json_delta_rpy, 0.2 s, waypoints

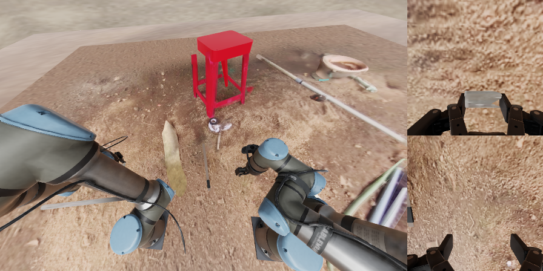R 273 -200 147, 2 0 -100, 17 -98 1, 87. L 320 628 12, 0 0 -100, 97 23 0, 55. Camera 87 5 794, 55 6 -83, 6 -100 -3

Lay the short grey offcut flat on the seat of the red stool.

{"right": {"position": {"x": 3.5, "y": -23.5, "z": 5.8}, "rotation": {"roll": 0.2, "pitch": 0.0, "yaw": 0.0}, "grip": 1.00}, "left": {"position": {"x": 0.0, "y": 0.0, "z": 0.1}, "rotation": {"roll": 0.1, "pitch": -0.1, "yaw": 0.0}, "grip": 0.17}}
